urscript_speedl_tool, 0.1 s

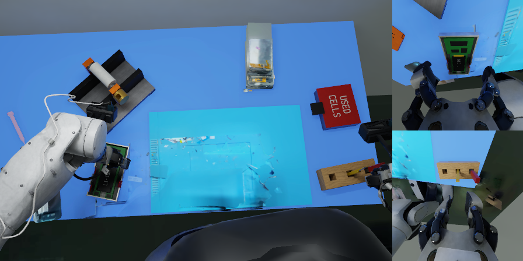R 411 845 104, -2 100 8, 98 0 20, 34. L -234 940 163, 0 100 -3, 98 0 -19, 106. Camera 1005, 0 97 25, 100 0 0

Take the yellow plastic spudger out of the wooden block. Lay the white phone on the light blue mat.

speedl(in_tool([0.037, -0.004, 0.010, 0.00, 0.00, 0.00]), a=5) # right
rq_move(190) # right
speedl(in_tool([0.001, -0.003, 0.031, 0.01, -0.03, 0.01]), a=5) # left
rq_move(32) # left
